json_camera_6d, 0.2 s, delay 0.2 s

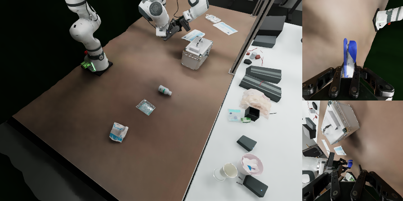R 131 -508 1094, 30 -8 95, -78 56 29, 58. L 168 -639 1326, -75 29 60, -66 -40 -64, 32. Camera 868, 1 -58 -81
{"right": {"position": [0.131, -0.508, 1.094], "rotation": [0.553, 0.827, -0.105, -0.778, 0.557, 0.290], "gripper": 0.058}, "left": {"position": [0.168, -0.639, 1.326], "rotation": [-0.056, 0.872, -0.486, -0.662, -0.397, -0.636], "gripper": 0.032}}

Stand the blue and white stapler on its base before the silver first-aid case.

{"right": {"position": [0.148, -0.538, 1.195], "rotation": [0.470, 0.881, 0.051, -0.807, 0.406, 0.428], "gripper": 0.058}, "left": {"position": [0.168, -0.617, 1.301], "rotation": [-0.065, 0.829, -0.556, -0.583, -0.483, -0.653], "gripper": 0.000}}
